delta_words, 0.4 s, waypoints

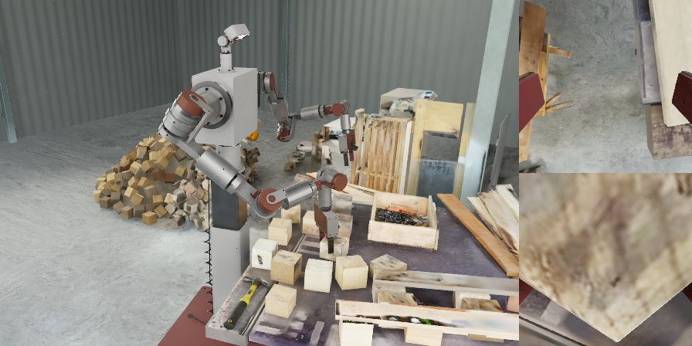R 269 898 1625, 8 100 2, 23 0 -97, 84. L 480 780 2323, 14 99 -8, -46 0 -89, 84. Base. Head 0 57. Camera 950, 0 34 94, 100 0 0

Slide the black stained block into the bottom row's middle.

R right 22 up 1 away 8 ccw 8 L right 0 tipaway 0 B500500500
